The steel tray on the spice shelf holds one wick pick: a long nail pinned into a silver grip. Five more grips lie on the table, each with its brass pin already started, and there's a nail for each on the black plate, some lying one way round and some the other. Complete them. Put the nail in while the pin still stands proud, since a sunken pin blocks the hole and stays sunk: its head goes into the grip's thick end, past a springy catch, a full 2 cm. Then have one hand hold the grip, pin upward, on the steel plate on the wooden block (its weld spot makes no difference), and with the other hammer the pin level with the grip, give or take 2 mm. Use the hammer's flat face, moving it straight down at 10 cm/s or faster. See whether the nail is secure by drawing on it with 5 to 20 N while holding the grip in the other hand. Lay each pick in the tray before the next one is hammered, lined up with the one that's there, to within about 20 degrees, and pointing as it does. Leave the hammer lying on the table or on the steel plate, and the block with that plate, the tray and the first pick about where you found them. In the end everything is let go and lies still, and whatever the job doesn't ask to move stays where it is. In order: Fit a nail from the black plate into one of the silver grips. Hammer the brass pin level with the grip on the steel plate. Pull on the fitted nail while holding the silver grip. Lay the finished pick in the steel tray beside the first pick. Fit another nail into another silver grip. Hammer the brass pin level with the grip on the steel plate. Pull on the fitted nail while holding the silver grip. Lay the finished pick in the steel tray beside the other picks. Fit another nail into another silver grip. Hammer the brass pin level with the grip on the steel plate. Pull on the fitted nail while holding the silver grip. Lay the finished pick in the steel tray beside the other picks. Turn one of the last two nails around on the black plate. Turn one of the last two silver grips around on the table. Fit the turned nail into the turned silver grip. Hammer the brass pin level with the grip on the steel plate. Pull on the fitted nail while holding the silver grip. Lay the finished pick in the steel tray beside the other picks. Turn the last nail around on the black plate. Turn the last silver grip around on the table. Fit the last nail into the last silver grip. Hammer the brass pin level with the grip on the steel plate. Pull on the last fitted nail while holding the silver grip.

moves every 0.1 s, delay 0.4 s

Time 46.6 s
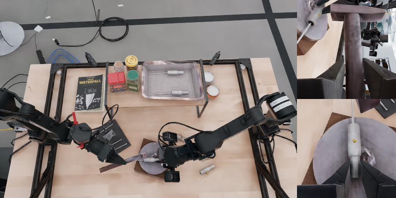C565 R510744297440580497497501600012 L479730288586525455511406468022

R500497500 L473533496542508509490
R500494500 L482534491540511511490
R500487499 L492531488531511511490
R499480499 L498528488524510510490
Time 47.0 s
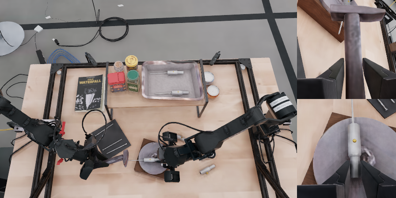C565 R510744297440580497497501600012 L461742291581553477512446417022

R499481499 L501522494513505506490
R499487499 L501517497505502503490
R500493499 L500511500
R499496499 L500506500
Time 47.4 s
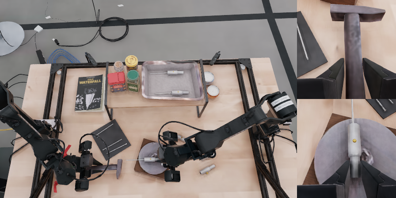C565 R511741297441581498497500600012 L454754288569572497503493400022

R499498499 L500504500500500500516
R499498499 L500502500500500500516
R499498499 L500501500500500500514
R499498499 L499501501
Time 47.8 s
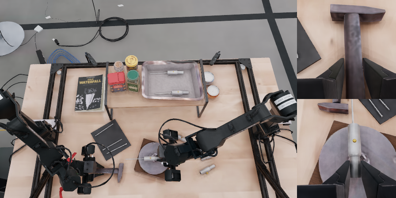C565 R511737297441581498497500600012 L455760287566575500499501400022

L499501501
hold
hold
L500495500
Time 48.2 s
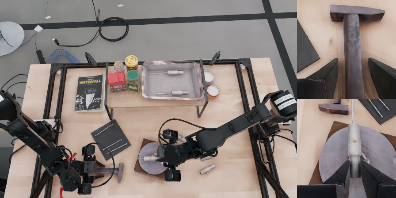C565 R511737297441581498497500600012 L455761287566575500499501400036

L501490500
L509480502
L516472505
L528468507500499500495
L536468510500499500495
L541468511500499499492
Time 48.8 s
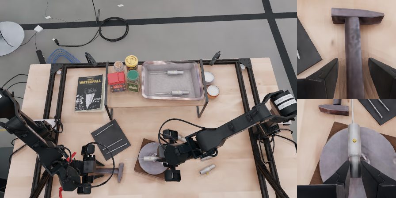C565 R510736297441580497497501600012 L455758287566575501500501400036

L542469511500499500495
L540474509500499500494
L537480509
L529494506
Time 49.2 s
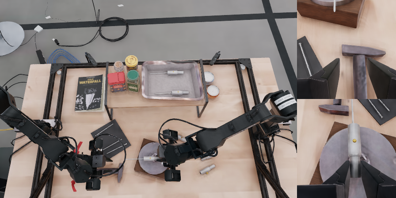C565 R510736296441580497496501600012 L467746291566575501501501400031

L522506503
L513510500
L508508500
L504504499
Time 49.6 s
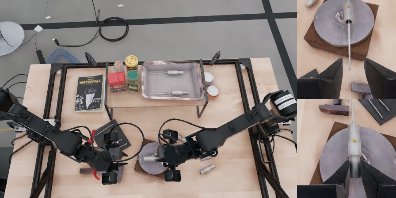C565 R510736296441580497496501600012 L482737295566576502502500400025

L501501499
hold
hold
L501500500500499500476
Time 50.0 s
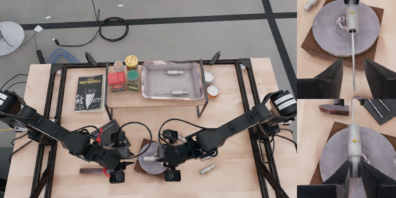C565 R510737296441580497496501600012 L487740296565576502502500400025

L501500500500499500476
L501500500500500500488
hold
L496500499
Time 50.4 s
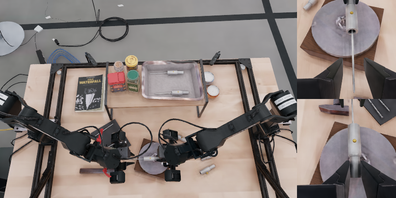C565 R510736296441580497496501600012 L487741296565576502502500400019

L492500500
L490501501
L490501500
R502502500 L493502500
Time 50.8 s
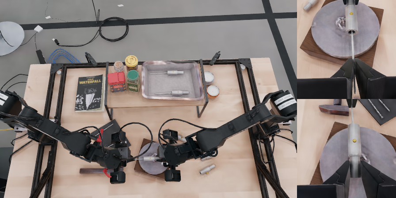C565 R510736296440580497496501600012 L487740295565576502502500400002

R502502500 L496502500
R503503500 L497504500
R503503500 L497503500
R503503500 L497504500
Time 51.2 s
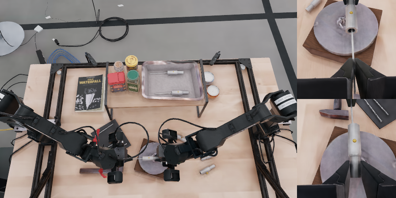C565 R509735296439579497497501600012 L485739296567574502503500400002

R503503500 L497503500
R503503500 L497504500
R503503500 L497504500
R503503500 L497504500
R503503500 L497503501
R503503500 L500504500
R503503500 L503504501
R503503500 L508503501
R502502500 L512502500
R501502500 L508502500500500501514
L504501500500500500507
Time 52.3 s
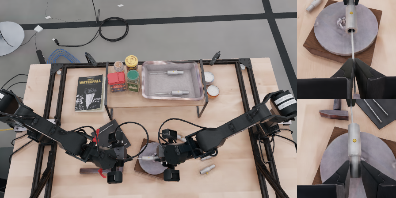C565 R509735297439579498497501600012 L486739296567574502503500400002

R499499500 L500499500500500500511
L498500501500500500506
R508497502 L490494502500499501508
R515494503 L482492502500498502500
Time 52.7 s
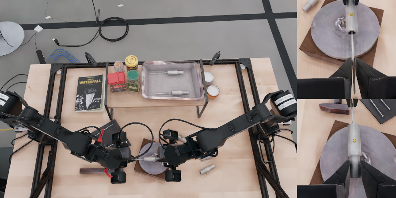C565 R511737296441581497496501600012 L488741295565576501502500400007

R523485517 L473502511500490509500
R526478529500501499490 L466514520499483516500
R524470542 L463529529496476523500
R522467547500500498490 L464539533494472526500
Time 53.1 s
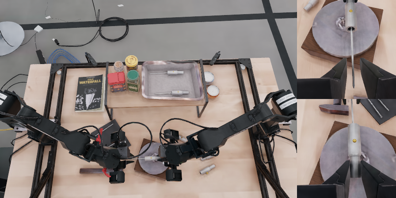C565 R512735297440580497496501600012 L486739296565576502503500400016

R521465550 L473532525494478521500
R521465551500500498490 L481522517495485514500
R520468551 L492510508498494506500
R519471552500500498490 L497504503499498502500
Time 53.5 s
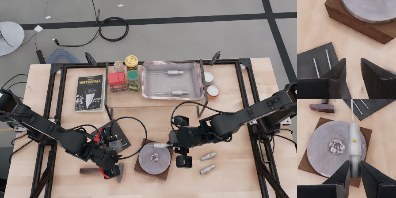C565 R521725310441581498498501600012 L471746304543589513528501404017

R517478553
R516481555500500498490
R513490556
R511496558
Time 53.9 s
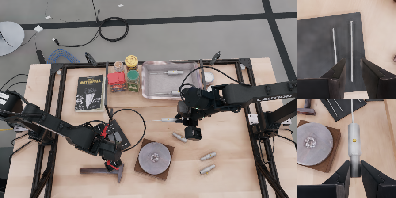C565 R528712331443582498498501600012 L464753309525596514546501411017

R508503558500500499490
R506507557
R503507542500500498490
R502504528
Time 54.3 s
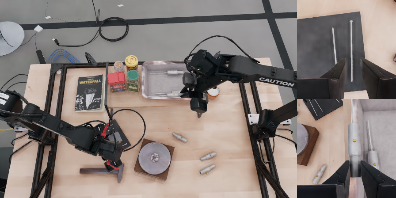C565 R533705353444583497498502600012 L464753309525596513546501411017

R500502512
R500501504
hold
hold
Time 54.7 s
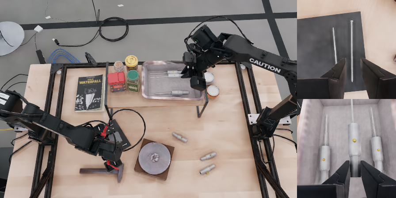C565 R534707373445584497498502600012 L464753309525596513546501411017

hold
hold
hold
hold
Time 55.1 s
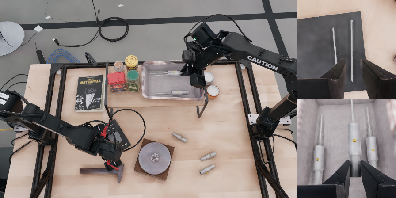C565 R534708375446584497498502600012 L464753309525596513546501411017

R501506500 L502505501
R500511500 L504510502
R500518500 L505516504
R500522500 L506520503
R500520500 L503516502
R500515500 L500510500
R500508500 L499504499
R500505500 L499502500
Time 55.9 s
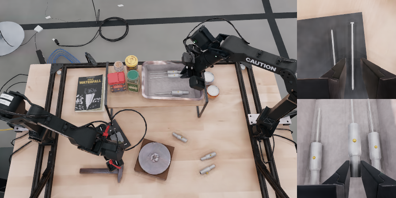C565 R534713375446584497498502600012 L466757310525596513546501411017

R500502500500499500514 L499502501500501501483
R500501500500499500505 L499502502500501501483
L499503501501500501493
L498502502
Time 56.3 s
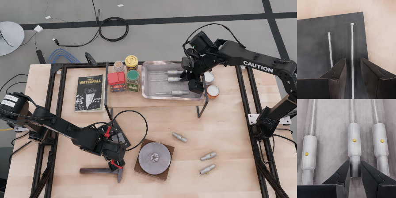C565 R534718375446584497498502600012 L467760310526596513546500411017

L498502502
L498502501
L498502502
L498502502
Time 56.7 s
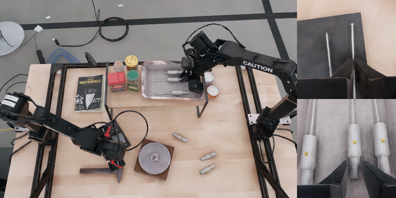C565 R534719375446584496497503600016 L467760310526596513545500410002

L498502501
L498503501
R500494500 L499496501
R500488500 L499490501
R501479494500505499500 L510477492500506500500
R502473489500510499500 L520466484500511499500
R506476474499522496500 L533461475500516499500
R510484462498533494500 L540463470500519499500
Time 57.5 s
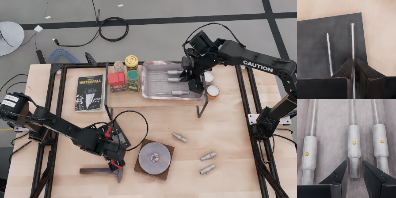C565 R534717375446584496497503600016 L467760310525596513545501411002

R512493452497541493500 L543467468500520499500
R514497450496544493500 L543470468500520499500
R514502450495544493505 L532479477500515499500
R514506452495544494505 L522486484500510499500
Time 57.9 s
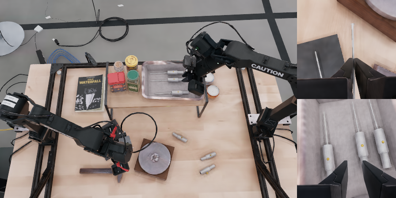C565 R536708368450586507518502598016 L477747303527596509530500405002

R514516453494545496506 L510494493500505500500
R514522453494544497500 L504498498
R514530456498544499500
R513533458501545500500
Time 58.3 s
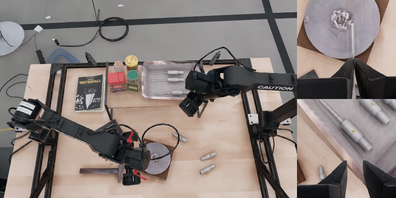C565 R543708348471592528571500571019 L493737293530595501506499400002

R513538460504545500500
R513540461505545500500
R514542461506544498505
R514543461505544497505
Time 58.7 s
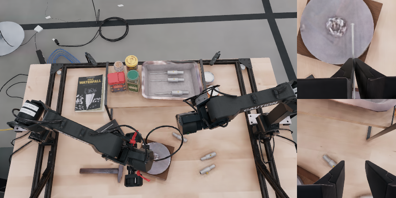C565 R550717330495593536599499516023 L494736292530595500503499400002

R513542462504543497505
R513541463504541497500
R509530472503531497500
R506520481502521498500
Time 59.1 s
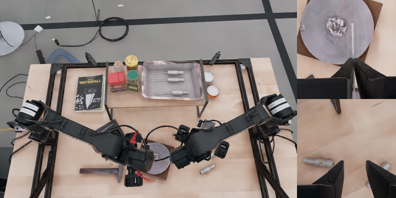C565 R557733313520590539590500456026 L494736292530596500503499400002

R503509491500509499500
R501503497
hold
hold
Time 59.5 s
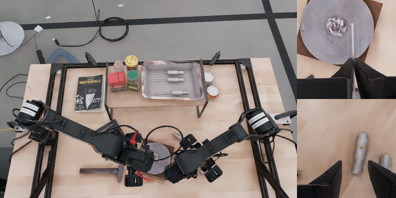C565 R562747300541587529558501418030 L494736292530596500503499400002

hold
hold
hold
R500506500502499497500
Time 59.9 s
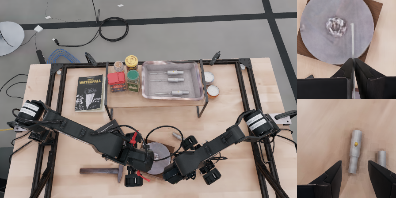C565 R562749298543586527553501415030 L494736292530596500503499400002

R501511500504499494500
R501517501505499492500
R501521502505498492500
R501516501503499495500
R501508501
R500503500500500500470
R500503501500500500470
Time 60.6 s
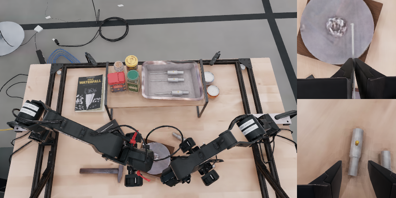C565 R562754298549581532554501416030 L494736292530596500503499400002

R500502500500500500483
R500500500500500500489
R500500500500500500489
R500501500500500500489
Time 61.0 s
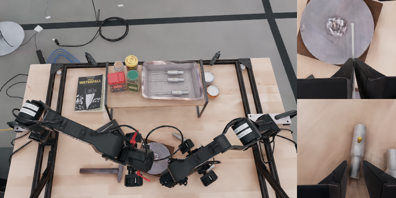C565 R562757298551579534555501416015 L494736292530596500503499400002

R500495500499499502490
R499490500497499505490
R493483499495488507490
R489479499494478508490
R483480498494465507490
